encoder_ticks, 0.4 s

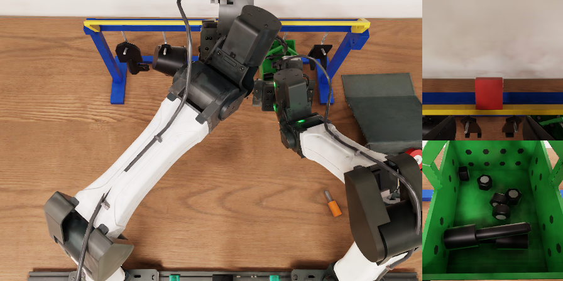R joints 19 106 57 12 14 11, 475 -140 114, 81 -1 -59, 0 -100 1, 95. L joints -41 105 108 -34 -36 -19, 460 -2 364, 90 0 -43, 0 -100 0, 50. Camera 42 35 898, 34 -1 -94, 0 -100 0
2269,3250,2695,2186,2213,2175,95,1581,3246,3282,1661,1643,1828,50

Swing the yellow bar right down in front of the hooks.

2278,3029,2587,1980,2230,2142,42,1586,3255,3286,1671,1648,1833,50
